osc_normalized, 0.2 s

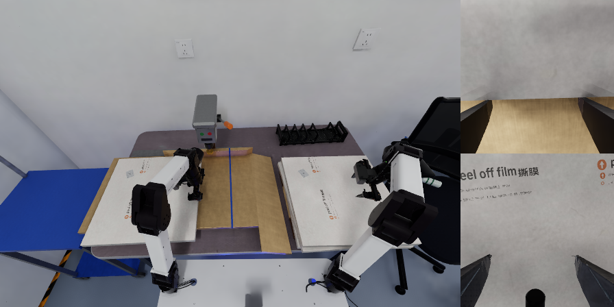R 316 -451 157, 17 20 -97, 98 -15 14, 84. L 347 216 85, -1 -8 -100, 100 4 -1, 87. Camera -119 55 863, 67 2 -75, 0 -100 -3

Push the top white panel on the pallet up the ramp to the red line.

[-0.034, -0.176, -0.045, -0.104, 0.069, 0.054, -0.92, -0.003, 0.165, 0.000, 0.019, 0.005, 0.000, -1.00]
